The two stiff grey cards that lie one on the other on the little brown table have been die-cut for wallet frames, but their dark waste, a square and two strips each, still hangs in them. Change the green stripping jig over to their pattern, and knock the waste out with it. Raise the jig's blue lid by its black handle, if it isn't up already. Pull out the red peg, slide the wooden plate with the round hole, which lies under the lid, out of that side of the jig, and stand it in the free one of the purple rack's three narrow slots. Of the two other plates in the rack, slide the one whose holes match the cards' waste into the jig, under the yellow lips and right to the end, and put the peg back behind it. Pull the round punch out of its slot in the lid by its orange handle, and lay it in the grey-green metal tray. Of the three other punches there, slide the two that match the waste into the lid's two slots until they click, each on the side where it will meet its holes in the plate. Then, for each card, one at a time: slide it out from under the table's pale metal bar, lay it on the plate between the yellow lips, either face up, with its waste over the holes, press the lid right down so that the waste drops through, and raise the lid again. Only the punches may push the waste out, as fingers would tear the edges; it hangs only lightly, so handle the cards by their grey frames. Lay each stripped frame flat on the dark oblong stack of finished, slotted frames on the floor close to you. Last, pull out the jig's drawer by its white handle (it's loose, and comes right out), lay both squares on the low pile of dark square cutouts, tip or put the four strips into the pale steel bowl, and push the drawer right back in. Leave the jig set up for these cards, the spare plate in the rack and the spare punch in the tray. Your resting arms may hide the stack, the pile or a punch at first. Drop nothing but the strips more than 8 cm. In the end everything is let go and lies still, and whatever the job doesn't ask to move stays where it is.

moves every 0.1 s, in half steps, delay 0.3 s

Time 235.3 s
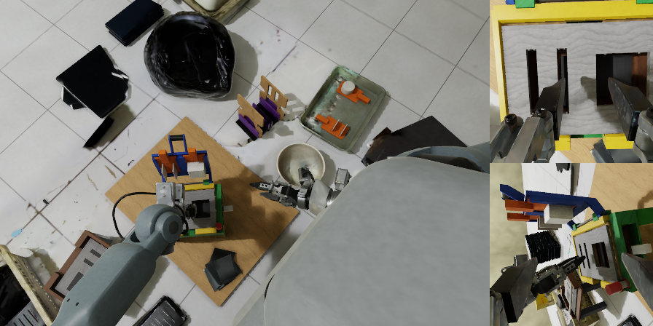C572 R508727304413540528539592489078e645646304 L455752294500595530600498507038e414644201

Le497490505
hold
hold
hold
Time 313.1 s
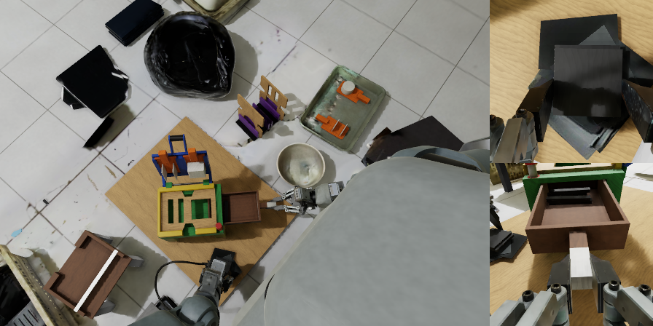C572 R518768300407537492491500600016e637664302 L480795252512591539596500472055e419657197

hold
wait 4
L500500500500500500516
L500500500500500500516
L500500500500500500513
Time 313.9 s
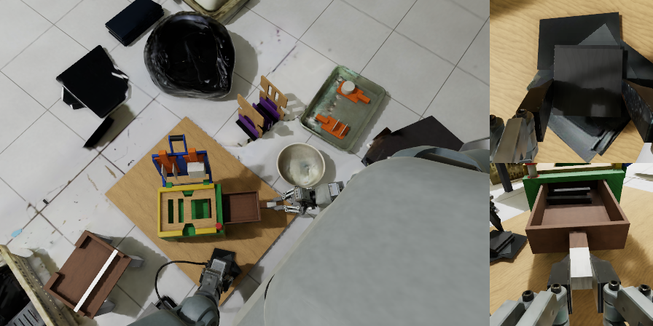C572 R518768300407537492491500600016e637664302 L480795252512591539596500472055e419657197

hold
hold
hold
R524500503 L499470499
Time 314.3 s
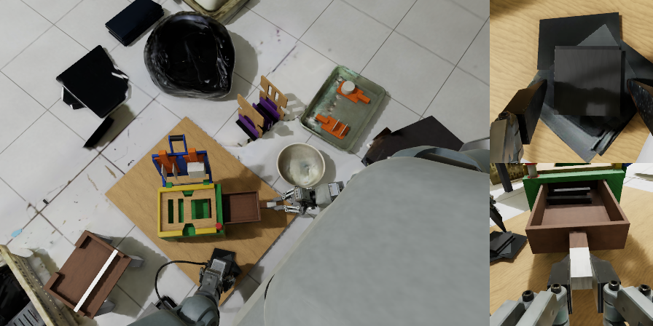C572 R518768300407537492491500600016e637664302 L480795252512591539596500472070e419656196

R547502504 L500440497
R558504505 L499432499
R552504504 L502430493
R551504506e517482482 L498428489e489456448
R545504505503502497490e517486477 L499432487e492460446
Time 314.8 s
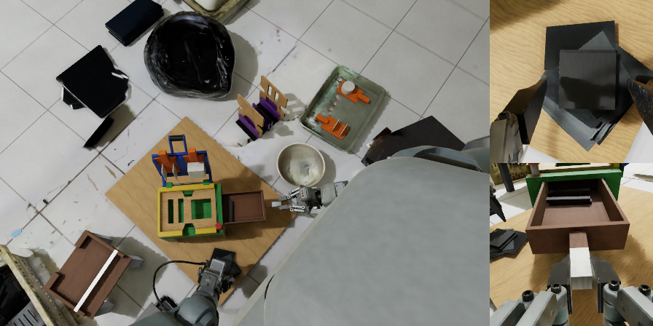C572 R524767300407536491491500600016e639661302 L480786252512591539596500472070e417651193

R542498514509502495490 L500430492
R538492522513500491490 L499426493
R531486523513498491490 L499432490
R533480524516498491490 L501432489
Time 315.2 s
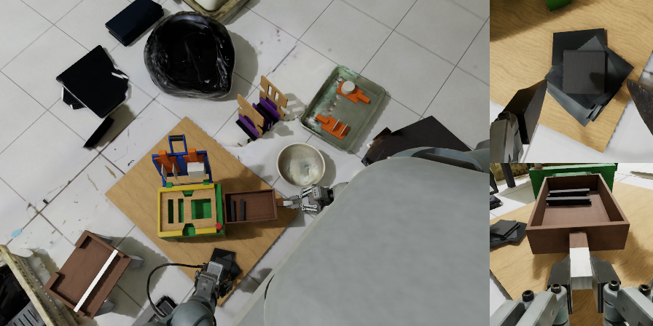C572 R533767301408538493491497600016e641657301 L479773250512591539596500472070e415643184

R538478530522498488490e523448498 L501428486e506456435
R538478530522498488490e521448497 L499432487e511458434
R541472536523498487490 L500460497
R546470542526496484490 L501486501
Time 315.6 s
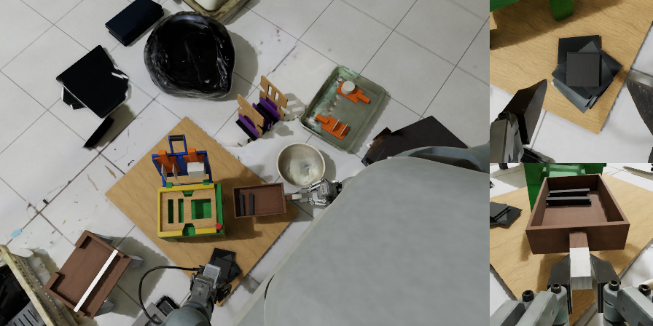C572 R541764307411546497489484598016e645647303 L479759247512591539596500472070e414634176

R533476527519496488490
R535478525519498488490
R545474535525498486490
R534480526519498488490
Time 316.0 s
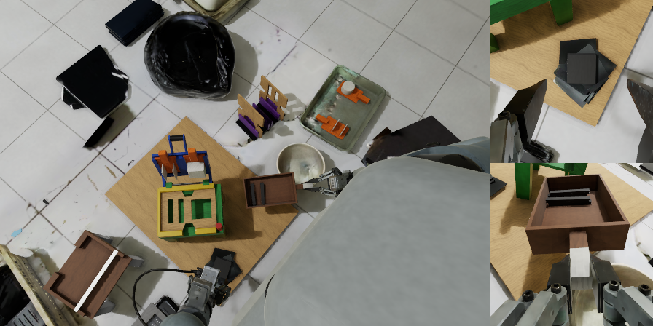C572 R548759315416554504485469594016e648635306 L479754247512591540596500472070e415630170

R534478526519496488490
R545472538525496486490
R535478527519498488490e506460492
R535478525519498488490e510464478
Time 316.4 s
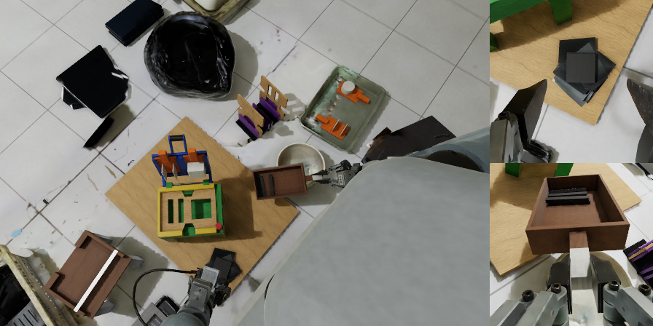C572 R556754322421560512480456588016e648625308 L479754246512591539596499472070e415630170

R545474538526498487490 Le495494510
R535480533520498490490 Le495494512
R537478532519498488490
R545472541528498486490e518470436
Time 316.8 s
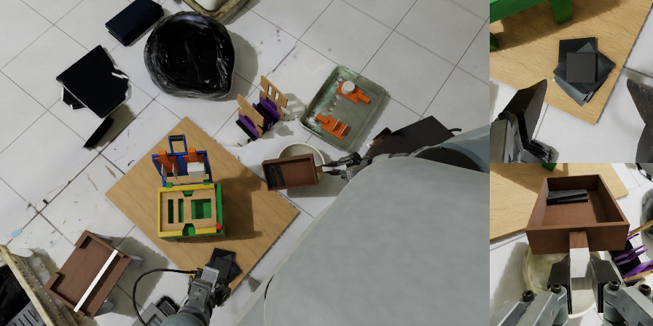C572 R564749329426564521474443578016e650617306 L479754246512591539596500472070e415630170

R537478532520500490490e520484426
R536478535519500488490
R540470545528496486490
R534478532520498490490e509494433
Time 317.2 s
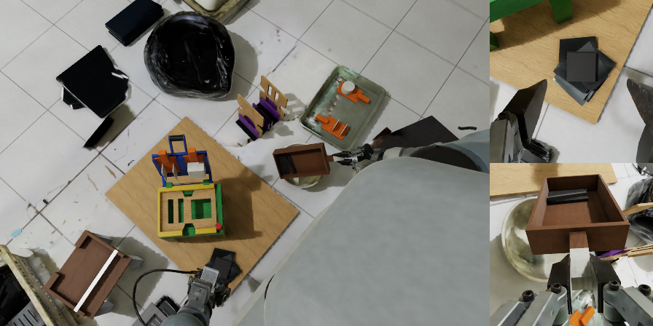C572 R572745335431566530468435569016e652611297 L479754246512591539596500472070e415630171

R534480529520498490490e510504418
R537472542532496488490
R535476539536492486490
R531484526532490488490e503516444
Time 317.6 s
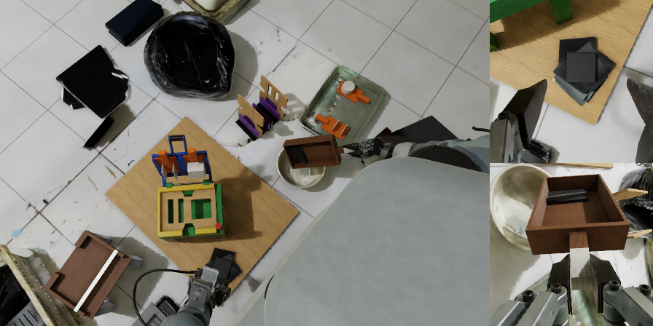C572 R579741341436567539459428556016e654609286 L479754246512591539596500472070e415630171

R525494513530488489490e503528441
R516498512533486489490
R506506500532482490490
R502512490529482493490
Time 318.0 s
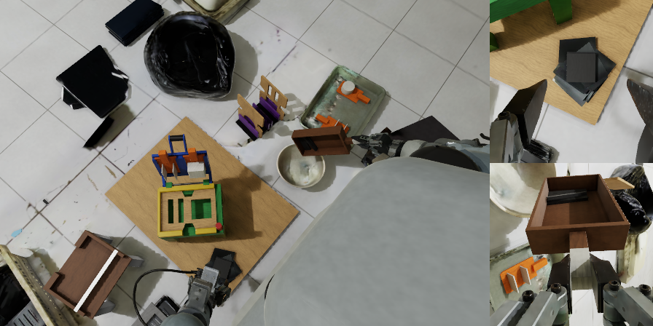C572 R585737347438561550448421533016e654611276 L479754246512591539596500472070e415630172

R501514486529480493490e498538480
R499516484529480493490e500538482
R502514487529482493490
R499512484529480493490
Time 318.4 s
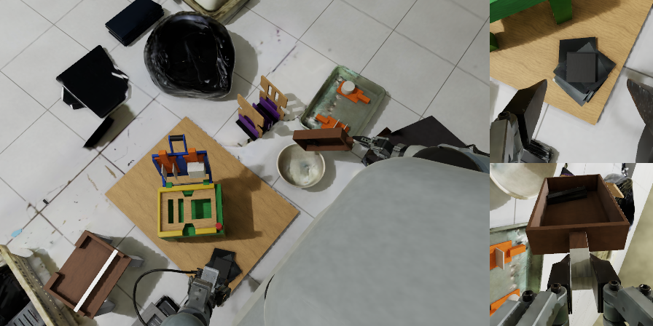C572 R584738345433553553441420505016e654617271 L479754246512591539596500472070e415630172

R502512485527480492490
R502512485527480492490
R502510485529478493490
R502510485529478493490
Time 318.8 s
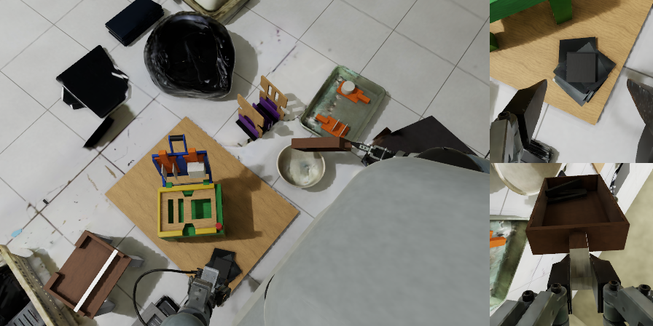C572 R584739342428544553438425478016e654623269 L479754246512591539596500472070e415630172

R506510492517490495490
R503508492513492496490
R501506486520484495490
R502506490517488495490 Le497496508
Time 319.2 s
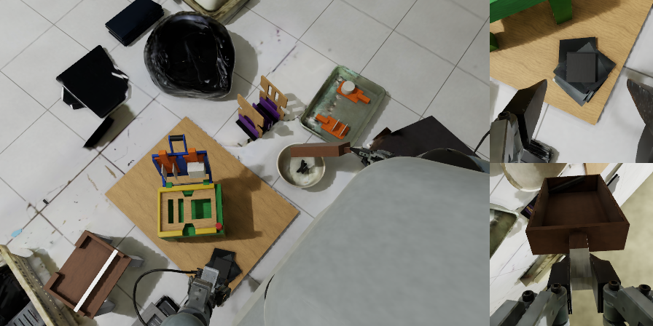C572 R583741339422538550439433457016e654628269 L479754246512591539596500472070e415630172

R505508490519488494490e493528471 Le497496508
R502506487522484494490e488536463
R506504500520490495490
R504502504511496498490
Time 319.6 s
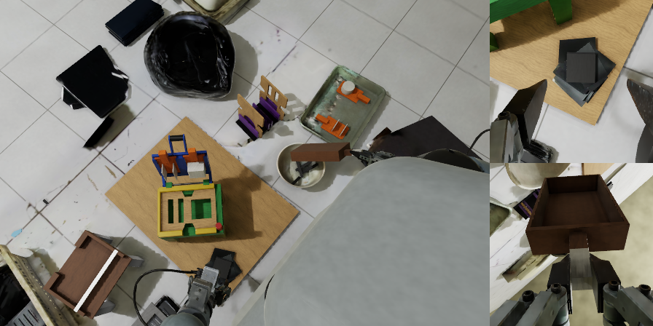C572 R583741335418534546443442442016e653632268 L479754246512591539596500472070e414629172

R504502502
hold
hold
hold
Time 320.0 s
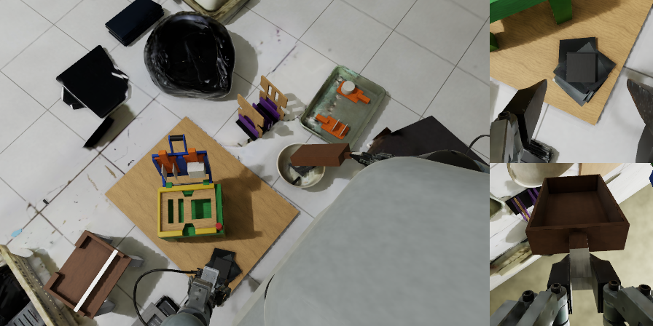C572 R583742335416532545445449434016e652636264 L479754246512591539596500472070e414629173

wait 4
R500490508486510502490
R501480516473518506490
R497472511470518508490
R495474512468518507490e505456493
R491480505468518507490
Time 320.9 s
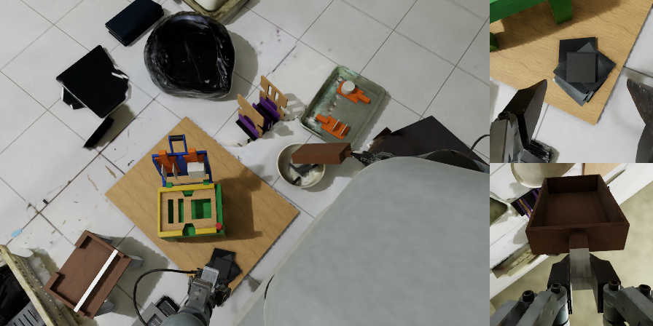C572 R584741337419535548441441444016e652633264 L479754246512591539596500472070e414629173

R489482502471518507490
R485490492468516507490
R482494489467514508490
R480498486465514509490
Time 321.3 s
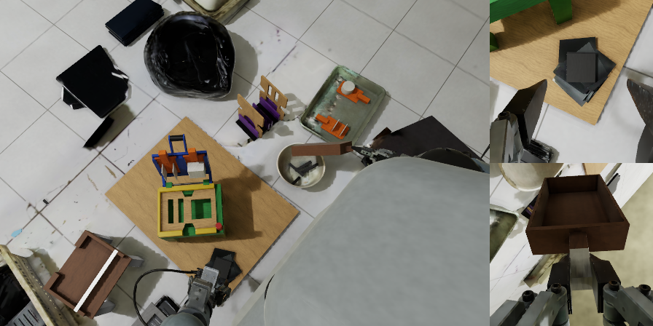C572 R583737339424542550438428468016e653625263 L479754246512591539596500472070e414629173

R478500485467514508490
R476502479467512508490
R474502477465512509490
R476506476465512509490
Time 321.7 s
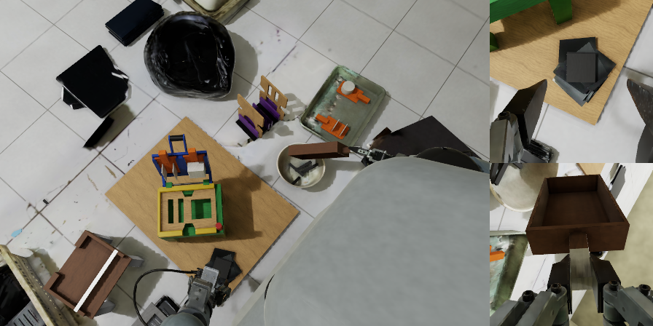C572 R580737337428550547441420494016e654620264 L479754246512591539596500472070e414629173

R474506475467512508490
R474508475467512508490
R472506474467512511490
R473508476465512509490
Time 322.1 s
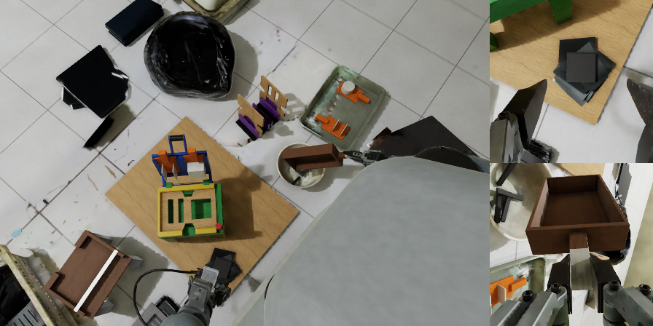C572 R576739333429557541447418521016e654617266 L479754246512591539596500472070e414629173

R473510473465512509490
R472508469465510509490
R472510469465510509490e500508506
R469508469465512509490e501512504
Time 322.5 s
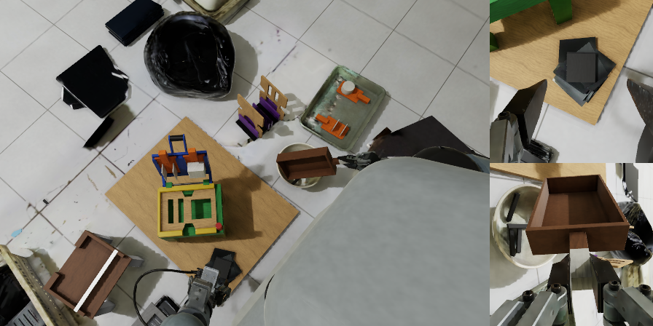C572 R571741329428561534456423546016e654617268 L479754246512591539596500472070e414629173

R467508473467514511490
R465510467467512511490
R465512467465510509490
R462512464465510509490
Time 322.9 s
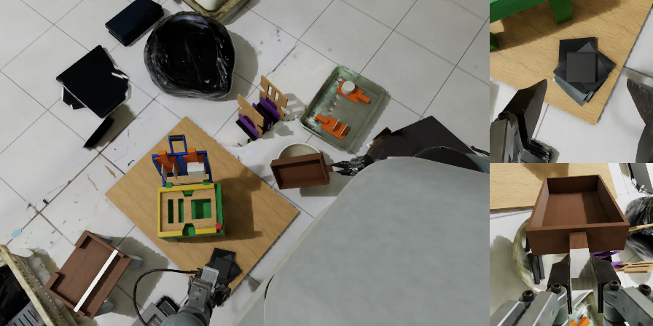C572 R566743323427564525467435569016e654618271 L479754246512591539596500472070e414629173

R462512464467512511490
R460512458465512509490
R458516457465512509490
R453518454467512511490
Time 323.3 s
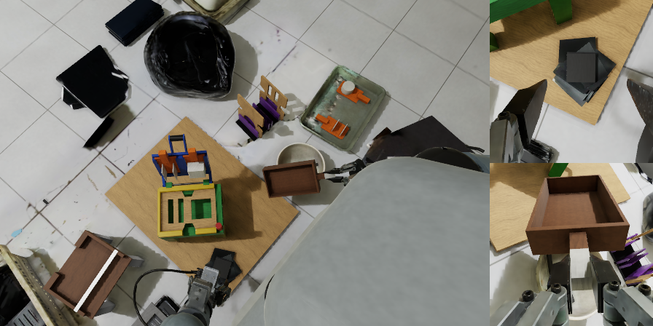C572 R560746317425564517479452585016e655622276 L479754246512591539596500472070e414629173

R452520449465510509490
R450522448465510509490
R449522449467512511490
R469514466478508506490
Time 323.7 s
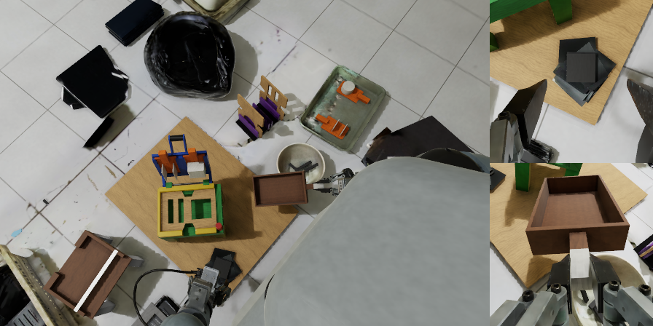C572 R551750309422562508490475596016e654628279 L479754246512591539596500472070e414629173

R472514474486504505490
R466516474484504506490
R465514475484504506490
R477510483490502504490
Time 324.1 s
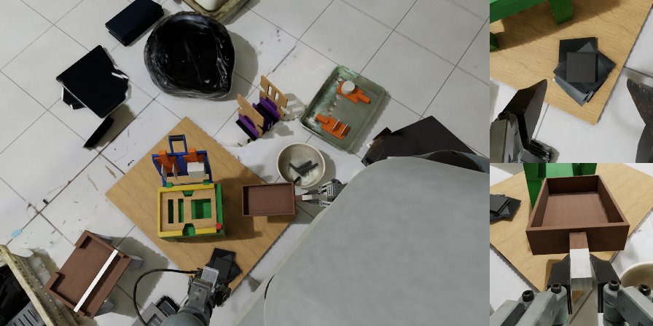C572 R543753302419559503498491600016e653635281 L479754246512591539596500472070e414629173

R479508492
R480510496497500503490
R482508498
R486508496
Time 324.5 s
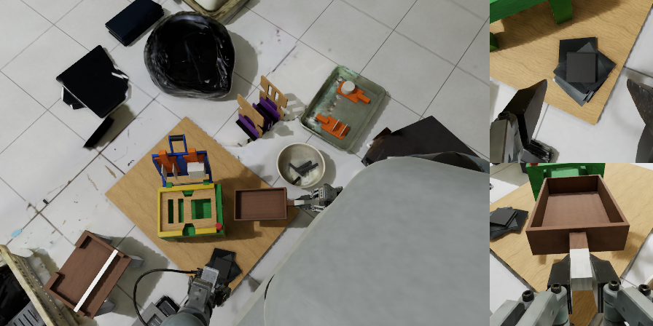C572 R538756299418557501500499600016e651641281 L479754246512591539596500472070e414629173

R486506496499498501490
R486506496498498504490
R487506498
R492504497
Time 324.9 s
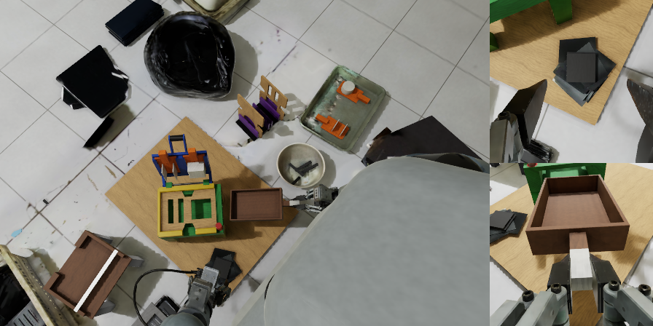C572 R535757299417555500499499600016e650645280 L479754246512591539596500472070e414629173

R495502497
R499500496
R499500496
R499500496
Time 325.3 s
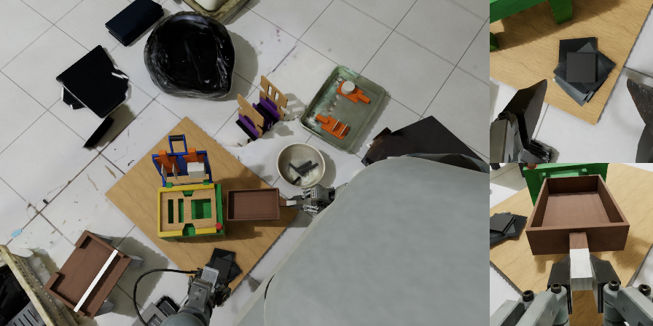C572 R533758299416554500499499600016e650647280 L479754246512591539596500472070e414629173

R500500494
R500500494
R500500494
R499498496
R499498496
R499500496
R499500496
R499498496
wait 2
R495500497
R490500495
R485498495
R483498496499498501490
R483498496
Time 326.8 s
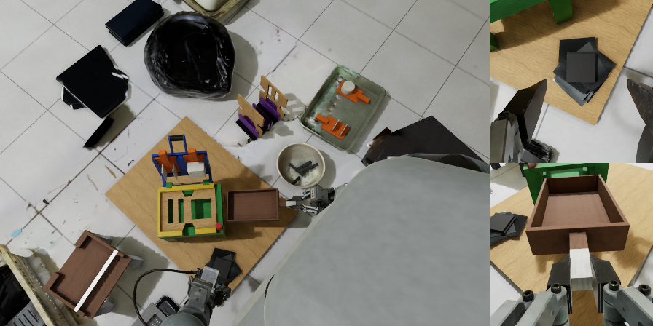C572 R532759299416555500499500600016e649648280 L479754246512591539596500472070e414629173

R486500496
R490496495
R495494494
R496492493
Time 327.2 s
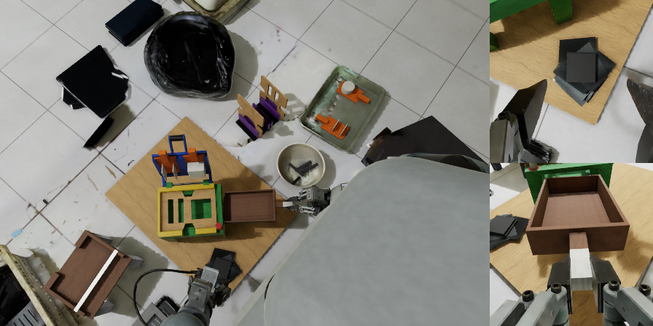C572 R530759298416554499499500600016e649649280 L479754246512591539596500472070e414629173

R499492493
R496500496500498503490
R493506501501496504490
R491508502
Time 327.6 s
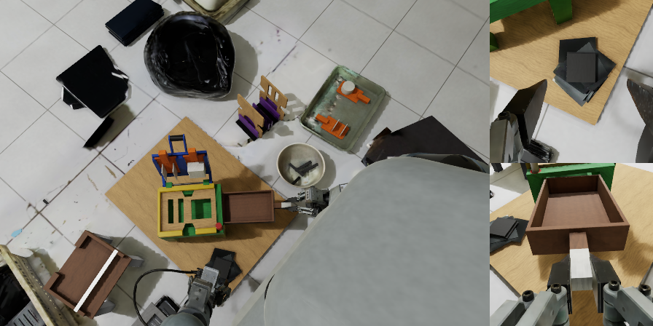C572 R529758297416554498498500600016e648650280 L479754246512591539596500472070e414629173

R491508502498498504490
R491510502500498506490
R493508501500498506490
R493508501500498506490
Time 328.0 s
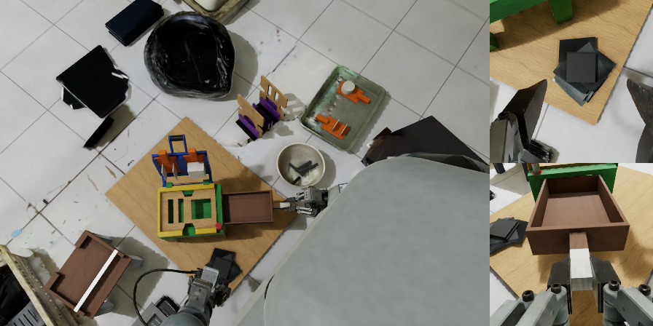C572 R528759298415552497497500600016e648652281 L479754246512591539596500472070e414629173

R491510502500496506490
R491510502
R493510501500498506490
R493510501498498507490
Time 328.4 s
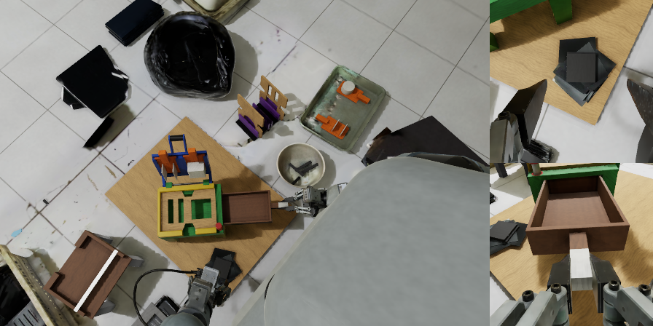C572 R526761298413548496495500600016e646655281 L479754246512591539596500472070e414629173

R494510503
R494510503500498506490
R493510501500498508490
R494510503
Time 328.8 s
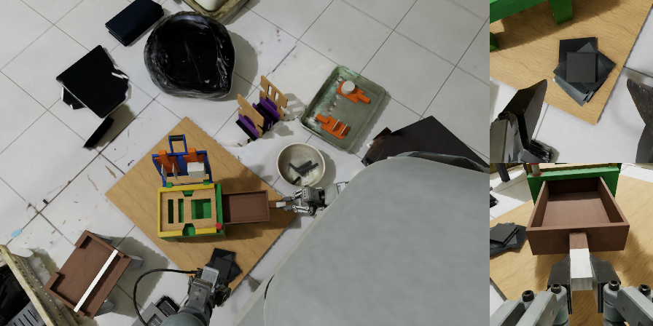C572 R525763299411546494493500600016e644659282 L479754246512591539596500472070e414629173

R496506501
hold
hold
hold
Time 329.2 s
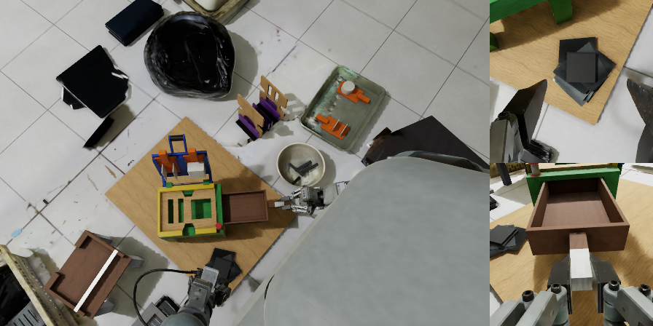C572 R524764299410542493493500600016e643662282 L479754246512591539596500472070e414629173

R483504499500498506490
R467510500500498508490
R457514501500498508490
R455514500500498508490
R443510500500498506490
